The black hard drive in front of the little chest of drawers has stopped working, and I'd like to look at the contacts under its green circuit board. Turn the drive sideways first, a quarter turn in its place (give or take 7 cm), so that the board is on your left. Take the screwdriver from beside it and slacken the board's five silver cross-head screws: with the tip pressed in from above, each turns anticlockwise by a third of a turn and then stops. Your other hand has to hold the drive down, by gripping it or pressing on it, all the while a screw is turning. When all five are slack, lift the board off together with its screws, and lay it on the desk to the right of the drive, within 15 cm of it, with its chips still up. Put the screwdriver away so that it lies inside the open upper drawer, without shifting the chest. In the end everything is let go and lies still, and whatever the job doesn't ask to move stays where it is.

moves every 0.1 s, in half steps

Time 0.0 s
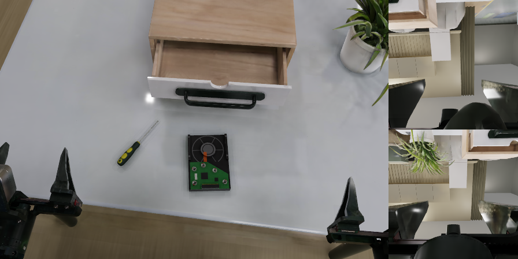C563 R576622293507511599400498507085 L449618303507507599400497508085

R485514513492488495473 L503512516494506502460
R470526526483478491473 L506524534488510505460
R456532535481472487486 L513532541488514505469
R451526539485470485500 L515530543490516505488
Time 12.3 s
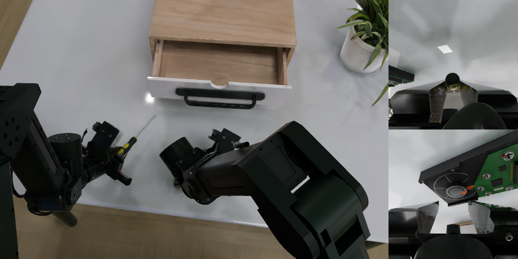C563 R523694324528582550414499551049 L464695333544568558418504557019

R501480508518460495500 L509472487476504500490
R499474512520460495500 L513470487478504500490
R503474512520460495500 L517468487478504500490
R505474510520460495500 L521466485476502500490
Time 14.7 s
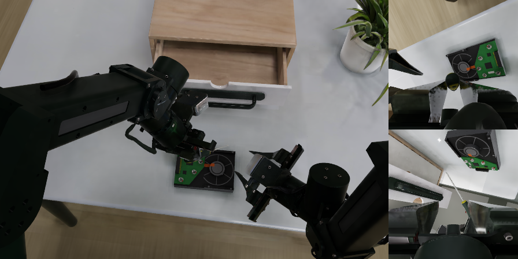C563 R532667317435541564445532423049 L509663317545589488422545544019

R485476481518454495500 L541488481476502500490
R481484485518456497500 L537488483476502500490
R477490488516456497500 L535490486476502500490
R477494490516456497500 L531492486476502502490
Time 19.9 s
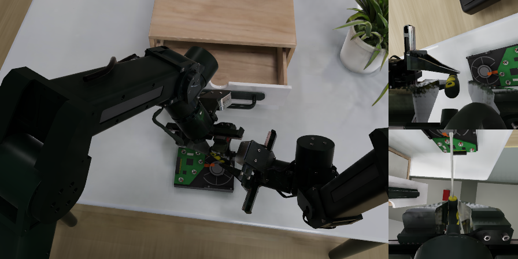C563 R521667317415537538460504408017 L521661317547585476423553534043

R502500502474512508490 L505500508
R502500502490506503490
hold
hold
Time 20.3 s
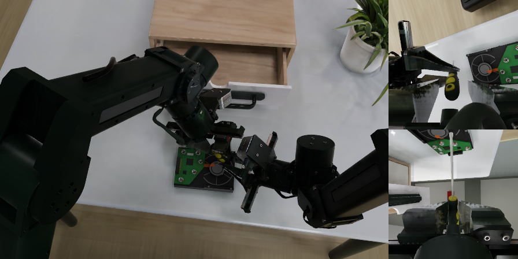C563 R521667317415537538458498409017 L521661317548585477423553534043

hold
L500500498500500500460
L500498496500500500460
L500498496500500500471
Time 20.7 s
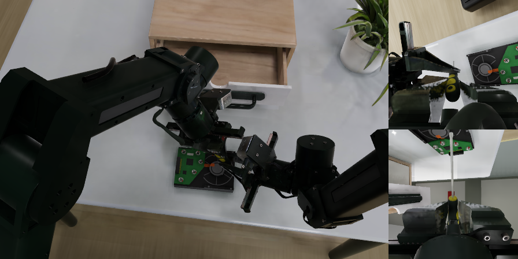C563 R521667317416537539458499409017 L521661317548585477423553534019

L500500498500500500481
L500500498500500500481
L500500498500500500481
hold
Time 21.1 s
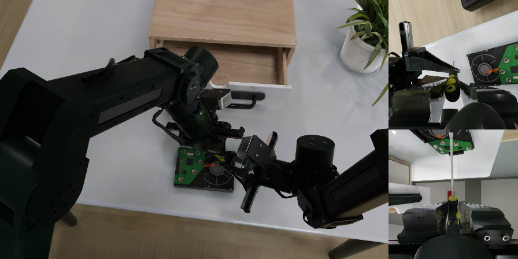C563 R521667317416537539458499409017 L521661317548585477422553535019

hold
R500500500498502500540
R500500500498502500540
R500498500500500500533
R498498498500498500513
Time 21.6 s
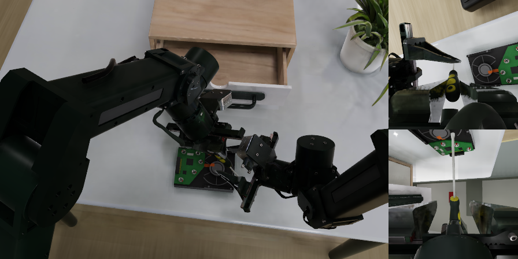C563 R521667318416538540457499410056 L521661317548585477423553535019

hold
hold
hold
hold
R523488488
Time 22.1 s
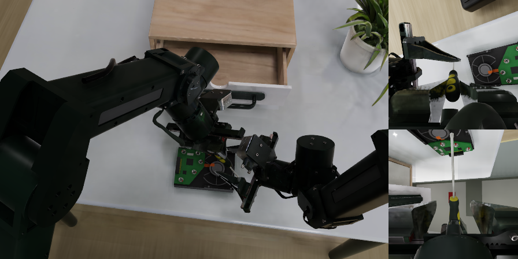C563 R521667317416538539457498410057 L521661317548585477422553535019

R551478476
R541484481
R535506486495496492500 L494500500505500508490
R541518487493492484500 L488502503507500516490
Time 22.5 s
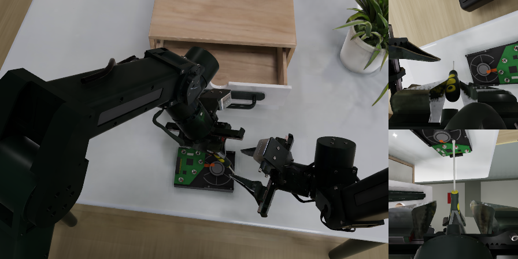C563 R529665315417540538458499409057 L520661317545586478421550535019

R538542501493492482500 L484502503509500519490
R521566511493490482500 L482502503509500519490
R511564511493492486500 L484500505507500516490
R505562516495494484500 L484500505507500514490
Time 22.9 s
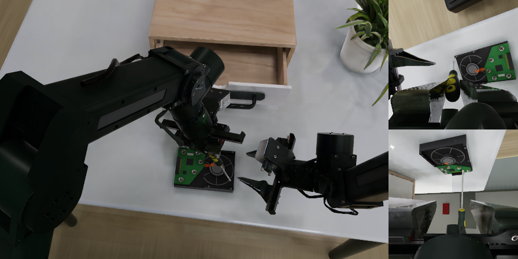C563 R533675317419549531464499407057 L517661317535592482416539538019

R498568522495494484500 L482500505507500516490
R493570521495494484500 L482500505507500516490
R489570517493494484500 L480500505509500515490
R485568517493494484500 L480500507509500515490
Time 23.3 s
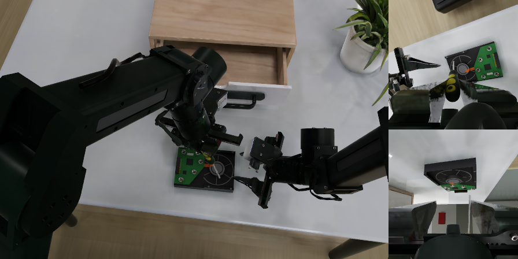C563 R530689322423558526468500405057 L514661318526596488413528540019

R485560515493494486500 L482500505507500516490
R485552509495494486500 L482502505507500516490
R486544505495494486500 L484502507507500514490
R486536501493496486500 L487500509507500514490
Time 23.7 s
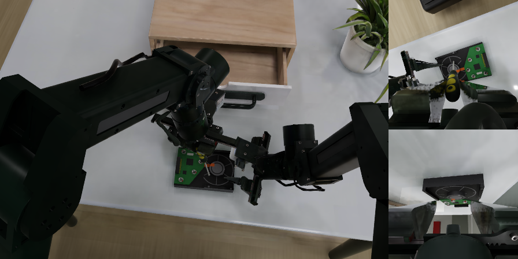C563 R527696324426564521472500404057 L511662319518598490411520541019

R492528499493498490500 L488500507505500510490
R496526496496498494500 L487502509507500514490
R502524496 L485506509509500517490
R502518498 L487506509507500516490
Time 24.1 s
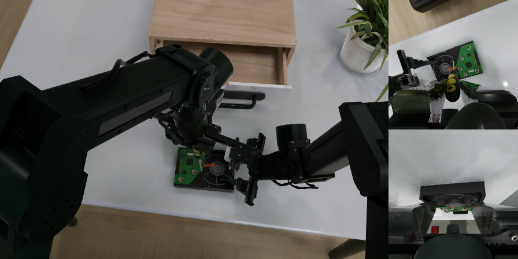C563 R526700324428567519473499404057 L509662320510599495410512543019

R504516498 L492508505505500514490
R506518498 L492510505505498514490
R508520497 L494510504507498514490
R510522497 L496510504505500512490
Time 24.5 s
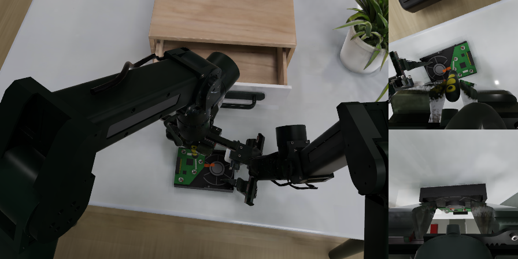C563 R526700324426565519474499403057 L508663321503600498410504543019

R512520497498504494500 L496506504505500508490
R512520495497504492500 L496504502
R512520495497504492500 L498504500
R512520495495504492500
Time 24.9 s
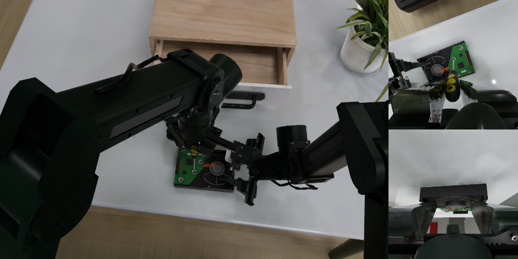C563 R526700324425564519475500403058 L507663321501600499410501543019

R512520495495504492500
R512520495495504492500
R512520495497504490500
R512520495497504490500
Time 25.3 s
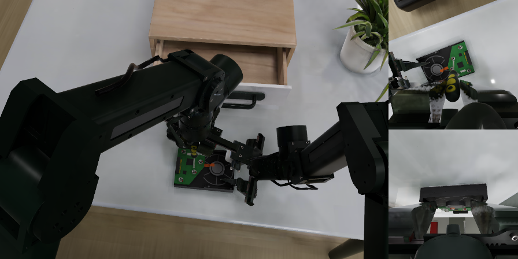C563 R526700324425563519474499403058 L507663321501600500410501543019

R512520495497504490500
R512520495495504490500
R512520495495502490500
R512520495495502490500 L498516498498514500490
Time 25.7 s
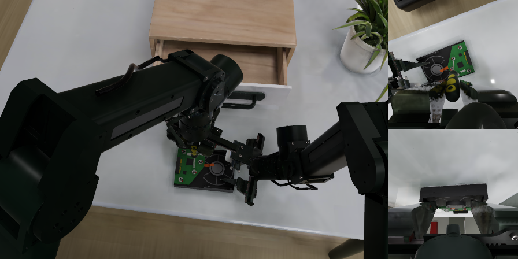C563 R526700324425563519474499403058 L507664321500600500410501544019

R512520495497504490500 L498530496500528500490
R512520493497504490500 L498530496500522500490
R512520495497504490500 L502522502500510500490
R514520493495504490500 L502518504
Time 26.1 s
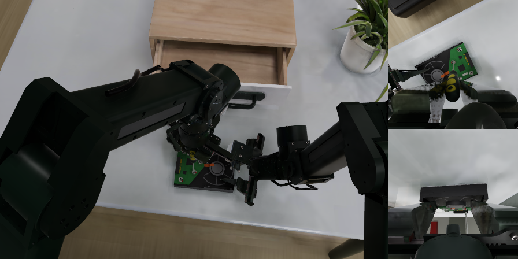C563 R526700324425563520474500403058 L507669320500600499415500552019

R512520493495504490500 L502520502
R512520495495504490500 L502516504
R512520495495504490500 L502520506
R512518495497502490500 L505518508502550498490
R512518495497502490500 L502518506502598500490
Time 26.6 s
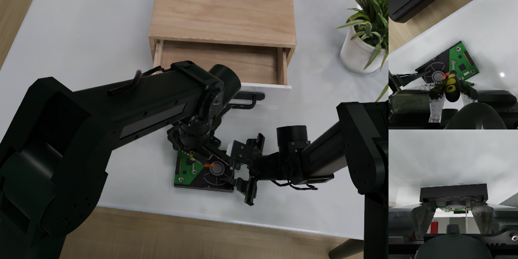C563 R526700324425563520474499403058 L507670320500600499425500567019

R512518495497502490500 L502518504502530498490
R512518495497502490500 L502516502500442498490
R512518495497502490500 L500508500498386498490
R512518495497502490500 L500508500498372498490
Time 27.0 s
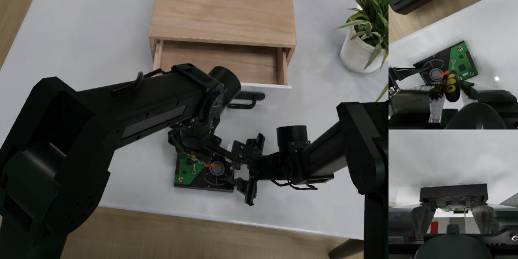C563 R526700324425563520474499403058 L508671321501600500409501541019

R512518495497502490500 L500508500498368498490
R512518495497502490500 L498508500498366498490
R512518495497502490500 L498508500498366498490
R512518495497502490500 L496508500498366498490
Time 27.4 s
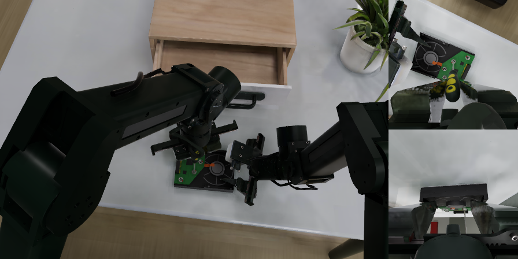C563 R526700324425563520474499403058 L508671322501600500408501460019

R512518495497504490500 L496508500498366498490
R512518495497502490500 L496508498496366498490
R512520495495502490500 L496508498496366498490
R512518495495502490500 L494508498496366500490
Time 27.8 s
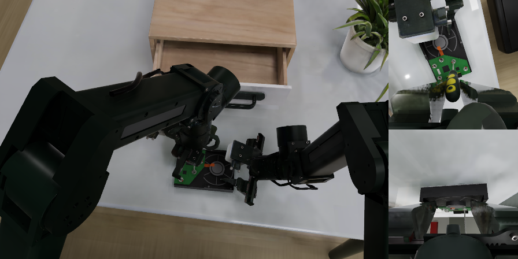C563 R526700324425563519474499403058 L508671323502600501468502405019

R512518495497504490500 L496490496496400500490
R512518495497504490500 L494472494498434500490
R512520493495504490500 L500462506498466500490
R512520495495504490500 L507462516498486502490
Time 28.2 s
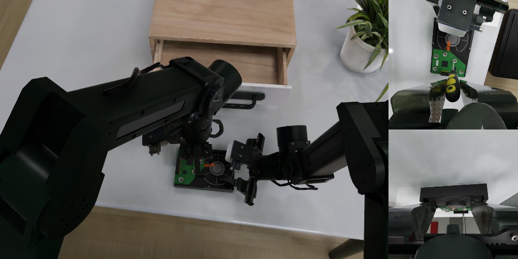C563 R526700324425563520474499403058 L509666325502600502506502400019

R512518495497502490500 L509476515
R512518495497502490500 L500494506494498504490
R512518495497502490500 L498500504494500504490
R512518495497504490500 L500498506
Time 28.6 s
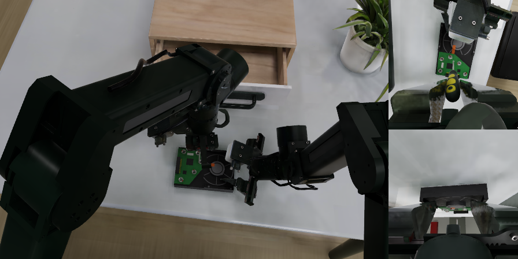C563 R526700324425563520474499403058 L511664328501600502507502400019

R512518495497502490500 L503498508
R512520495495502490500 L500498506
R512518495497502490500 L496500500498548502490
R512518495497504490500 L494500496498596504490
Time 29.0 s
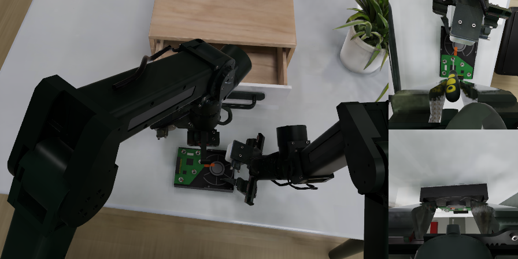C563 R526700324425563519474499403058 L512664329501600502490502401019

R512518495497504490500 L494500496500624504490
R512518495495504490500 L496500496500632504490
R512520493495502490500 L496500498500634504490
R512518495497502490500 L496500498500634504490
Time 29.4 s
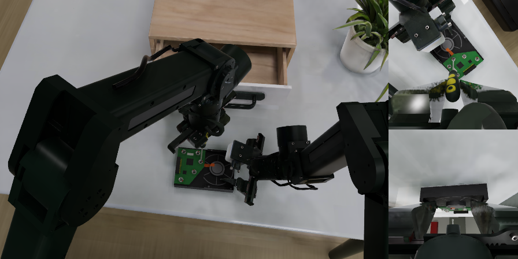C563 R526700324425563520474499403058 L513664328502600501421502438019

R512518495497502490500 L496498498500634504490
R512518495497504490500 L496498498500634504490
R512518495497504490500 L496498500500634504490
R512520493495502490500 L496500500500634502490
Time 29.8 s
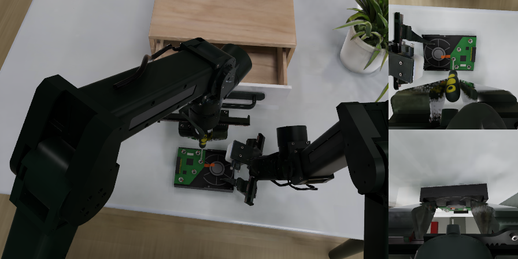C563 R526700324425563520474499403058 L512664327501600500401501517019

R512520495495502490500 L496500500500586502490
R512518495497502490500 L498500500500538500490
R512518495497504490500 L498500500498512500490
R512518495497504490500
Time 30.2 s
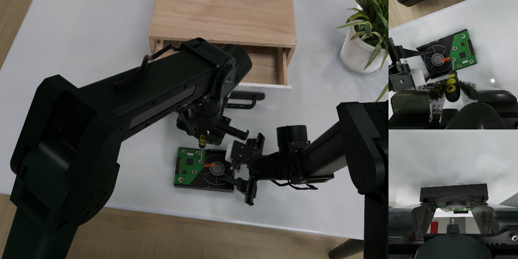C563 R526700324425563520474499403058 L512664327501600500409501542019

R512520493495504490500
R512520493495502490500
R512518495495502490500
R512518495497502490500
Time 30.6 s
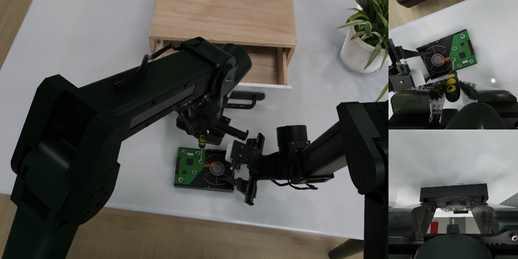C563 R526700324425563519474499403058 L512664327501600499410501543019

R512518495497504490500
R512518495497504490500
R512518493497504490500 L498512502500514500490
R512520493495502490500 L496526504500528502490
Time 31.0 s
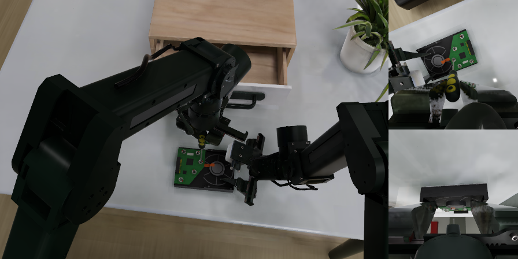C563 R526700324425563520474500403058 L512665327501600499412501548019

R512520495495502490500 L496530502500522502490
R512518495495502490500 L498524502502510500490
R512518495497502490500 L500520502
R512518495497504490500 L500520504
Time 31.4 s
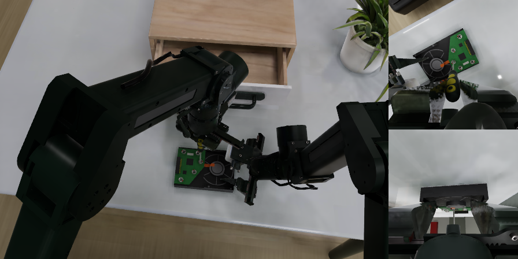C563 R526700324425563520474499403058 L511670327501600499416501554019

R512518495497504490500 L500518504
R512520493497504490500 L500516504
R512520493495502490500 L500512502500548502490
R512518495495502490500 L500510502502594502490
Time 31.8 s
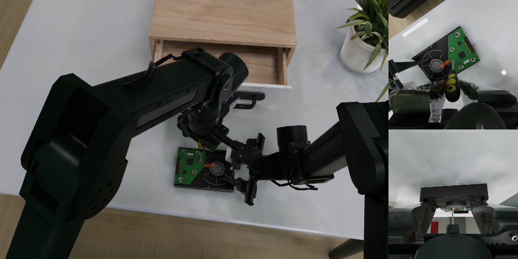C563 R526700324425563520474499403058 L511671328501600499426501567019

R512518495497502490500 L498510500500528502490
R512518495497502490500 L500508500500440500490
R512518495497502490500 L500508500500386500490
R512518495497504490500 L498510500500370500490
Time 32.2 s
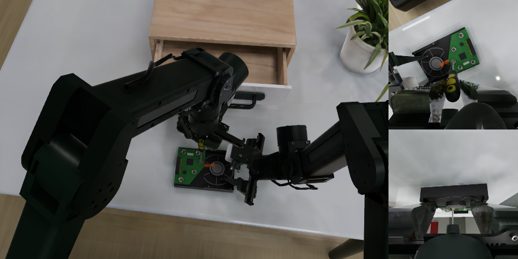C563 R526700324425563520474499403058 L512671328501600499409501541019

R512518495497504490500 L498508500500366500490
R512520493495502490500 L498508500500366500490
R512520493495502490500 L496508500498364500490
R512518495497502490500 L496510500498364500490
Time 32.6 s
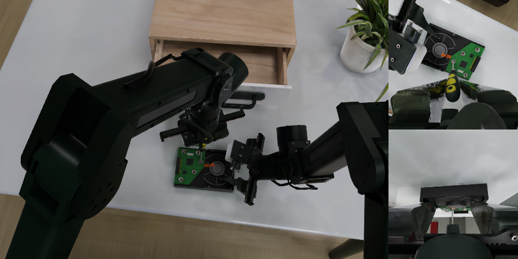C563 R526700324425563520474499403058 L512671329502600499408501460019

R512518495497502490500 L496508500498366500490
R512518495497502490500 L496508498498366500490
R512518495497502490500 L494510498498366502490
R512518495497502490500 L494508498498364502490
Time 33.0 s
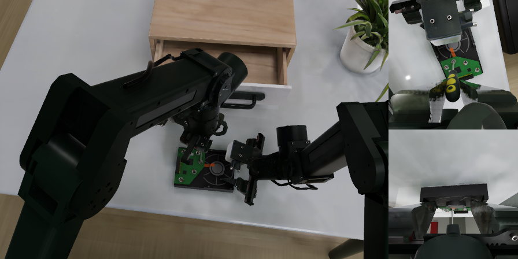C563 R526700324425563520474499403058 L512671330502600500468501405019

R512518495497504490500 L494490496498398502490
R512518495497502490500 L494474496498432502490
R512518493497502490500 L490462505500466502490
R512518495497502490500 L487458513500486502490
